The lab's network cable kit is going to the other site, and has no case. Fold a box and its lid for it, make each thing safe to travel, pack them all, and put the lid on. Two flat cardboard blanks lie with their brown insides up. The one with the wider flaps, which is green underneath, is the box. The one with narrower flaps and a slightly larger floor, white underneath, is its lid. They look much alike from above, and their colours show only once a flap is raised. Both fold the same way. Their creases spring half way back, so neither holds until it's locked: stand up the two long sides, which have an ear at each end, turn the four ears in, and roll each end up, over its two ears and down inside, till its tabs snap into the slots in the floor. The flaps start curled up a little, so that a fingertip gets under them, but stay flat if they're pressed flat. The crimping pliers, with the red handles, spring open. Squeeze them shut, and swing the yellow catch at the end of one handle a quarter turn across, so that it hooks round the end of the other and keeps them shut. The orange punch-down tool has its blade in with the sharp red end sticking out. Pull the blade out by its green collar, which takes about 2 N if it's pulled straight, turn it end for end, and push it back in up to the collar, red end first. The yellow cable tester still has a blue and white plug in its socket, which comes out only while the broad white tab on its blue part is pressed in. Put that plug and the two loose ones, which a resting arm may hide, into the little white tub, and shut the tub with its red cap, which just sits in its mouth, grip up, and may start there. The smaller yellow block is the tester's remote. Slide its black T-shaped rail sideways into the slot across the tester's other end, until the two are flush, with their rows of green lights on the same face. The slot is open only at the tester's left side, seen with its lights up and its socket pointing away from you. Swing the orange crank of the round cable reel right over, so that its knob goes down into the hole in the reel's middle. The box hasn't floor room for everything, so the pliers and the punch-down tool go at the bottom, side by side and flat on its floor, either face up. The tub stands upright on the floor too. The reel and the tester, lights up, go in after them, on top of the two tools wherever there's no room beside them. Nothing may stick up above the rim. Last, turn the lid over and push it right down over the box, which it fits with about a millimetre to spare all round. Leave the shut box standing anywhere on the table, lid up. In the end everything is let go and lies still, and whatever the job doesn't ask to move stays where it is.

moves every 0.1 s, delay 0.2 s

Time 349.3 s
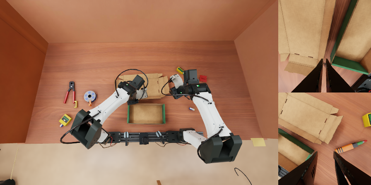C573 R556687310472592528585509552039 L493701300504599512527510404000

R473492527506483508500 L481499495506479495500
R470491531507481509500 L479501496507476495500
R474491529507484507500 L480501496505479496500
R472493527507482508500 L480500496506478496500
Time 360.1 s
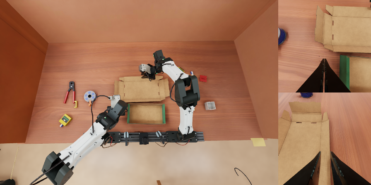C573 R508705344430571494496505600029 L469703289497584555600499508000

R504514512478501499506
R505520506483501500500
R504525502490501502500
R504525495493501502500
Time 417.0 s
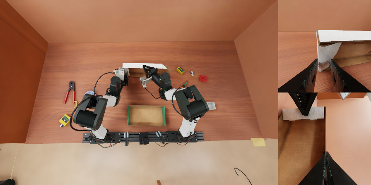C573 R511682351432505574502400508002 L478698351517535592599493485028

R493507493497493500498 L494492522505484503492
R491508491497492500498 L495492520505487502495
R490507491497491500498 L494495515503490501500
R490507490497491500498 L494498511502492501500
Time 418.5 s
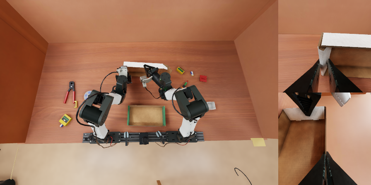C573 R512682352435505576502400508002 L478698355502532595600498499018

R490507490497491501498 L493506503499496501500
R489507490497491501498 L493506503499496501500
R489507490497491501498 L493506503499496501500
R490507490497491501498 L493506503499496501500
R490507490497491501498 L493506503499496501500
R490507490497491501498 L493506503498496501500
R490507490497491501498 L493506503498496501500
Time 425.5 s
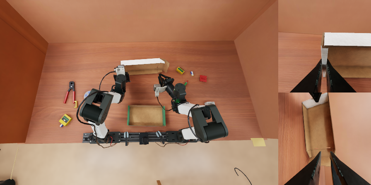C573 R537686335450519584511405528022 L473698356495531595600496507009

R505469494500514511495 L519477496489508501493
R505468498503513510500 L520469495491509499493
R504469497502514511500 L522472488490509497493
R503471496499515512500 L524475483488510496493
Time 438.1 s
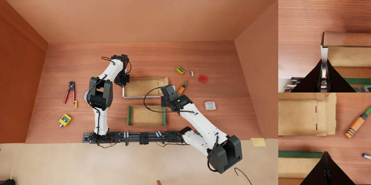C573 R549698297501594533600498500000 L474714324501596473600501505009

R496492506503498502500
R496492505503498502500
R496493505503499502500
R496493505503499502500
R496492505503499502500
R496493505503498502500
R496493505503498502500
R496493505503499502500
R496493505503499502500
R496493505503499502500
R496493505503499502500
R496493505503498502500
R496493505503499502500
R496493505503499502500
R496493505503499502500
R496493505503499502500
R496493505503499502500
R497493504502499502500
R498495503
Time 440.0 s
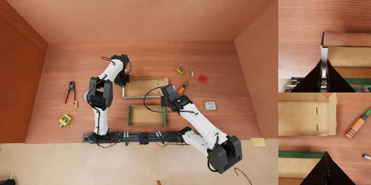C573 R549697297501594534600499501000 L474714324501596473600501505009

R498498501
hold
hold
L499499499500501501493
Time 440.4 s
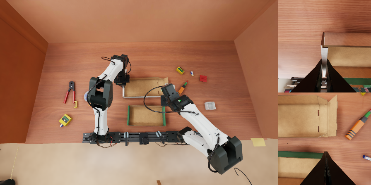C573 R548696298499594535600501501000 L474714324501596473600501505009

L499498499501501502493
L499500499501501501493
L499501500500500500493
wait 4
R502513502500500498500
R503526503500500497500
R507541498497501494500
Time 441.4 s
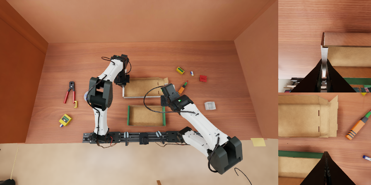C573 R548696298498593536600501502000 L474714324501596473600501505009

R513553491493502491500
R512553489494502492500
R510551488495502493500
R508534501496501495500
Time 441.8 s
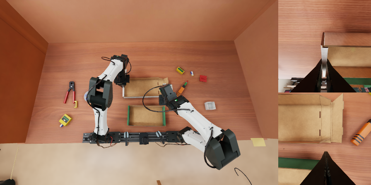C573 R546706302498592539600502502000 L474714324501596473600500505009

R506517515497501497500
R503505518
R501501525
R501503526
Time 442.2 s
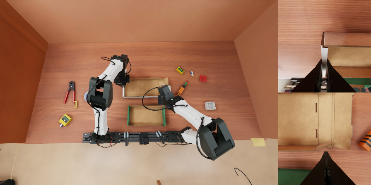C573 R547712306500592538600500501000 L474714324501596473600500505009

R503506528
R502506529
R502488519499499500500
R502470508
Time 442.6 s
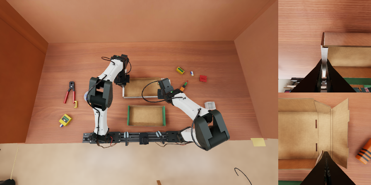C573 R547711315501592539600499500000 L474714324501596473600500505009

R502477515494499500500
R501488531492500500500
R502504533489500500500
R503515528486499499500
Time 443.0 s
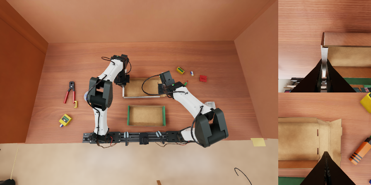C573 R547703322500593537600499501000 L474714324501596473600500505009

R502513530486499500500
R501509533488499500500
R500512534488499500500
R500516534487499500500
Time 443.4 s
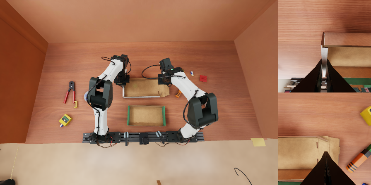C573 R547703335501597526600499500000 L474714324501596473600500505009

R501518528489499500500
R501531510492500500500
R501541493493500500500
R501543485492500499500
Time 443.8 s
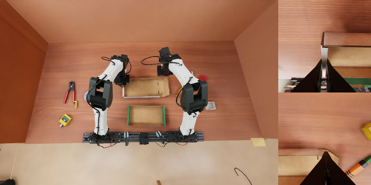C573 R546706348501599516600499501000 L474714324501596473600500505009

R500532471492500499500
R498516463495500499500
R499507458496501499500
R498496459
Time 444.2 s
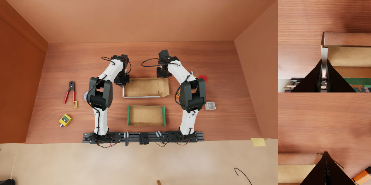C573 R547713345501599515600499501000 L474714324501596473600500505009

R498498460
R500503458
R499484472499501499500
R497463488501501499500
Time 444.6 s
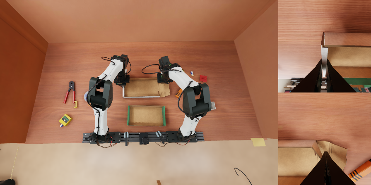C573 R547712335501599515600499501000 L474714324501596473600500505009

R507463488502500505500
R517472486504499512500
R518488480500498511500
R523501477498497514514
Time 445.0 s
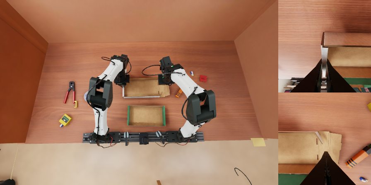C573 R548702330498599517600501501000 L474714324501596473600500505009

R521508477499494519506
R519511478498494520500
R511511482497493518500
R503513485496492517500
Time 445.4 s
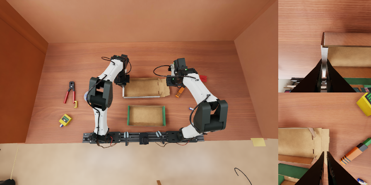C573 R558700327484597520599516501005 L474714324501596473600500505009

R503515485495493517500
R508513490496493520505
R510512493497493522505
R506509495497493519505
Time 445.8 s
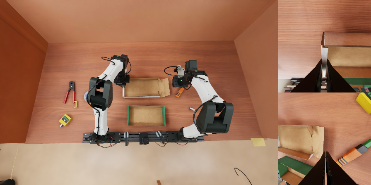C573 R563700326468593520595532505002 L474714324501596473600500505009

R503505497499493519505
R502504499500494518500
R503506497500495517500
R502507496499495515500
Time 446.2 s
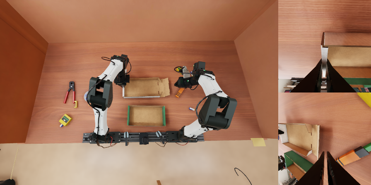C573 R568702325452586517588547508007 L474714324501596473600500505009

R499505496499496512500
R497499499501497508500
R494495500503498505500
R494496499501499504500
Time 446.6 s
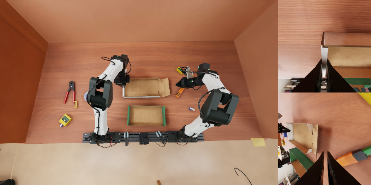C573 R570703326442580517581557512008 L474714324501596473600500505009

R495497497500499504500
R495498497500499503500
R496498497499499503500
R496498497499500503500
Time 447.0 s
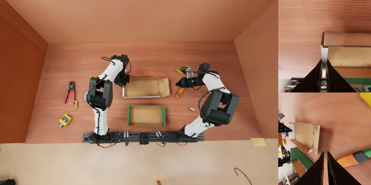C573 R570702326441579517581557514008 L474714324501596473600500505009

R496498497499500503500
R496499496499500503500
R496499496499500503500
R496499496498500503500
R496499496498500503500
R496499496499500503500
R496499497499500503500
R496499496499500503500
R493508492497499507500
R490518489495499512500
R488527485493499515500
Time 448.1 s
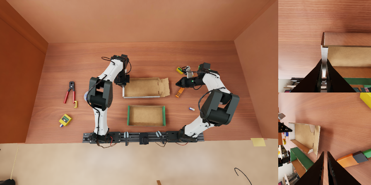C573 R569702326440578517580558515008 L474714324501596473600500505009

R487535482490499518500
R482538482491498518500
R478539486494497517500
R477524488497499513500
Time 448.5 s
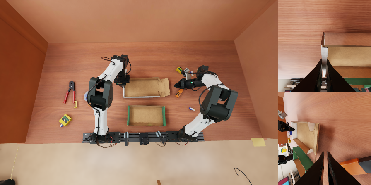C573 R568709325433573514574566513008 L474714324501596473600500505009

R478508489497500509500
R473499490497500504500
R465498490496500501500
R464493489495501499508
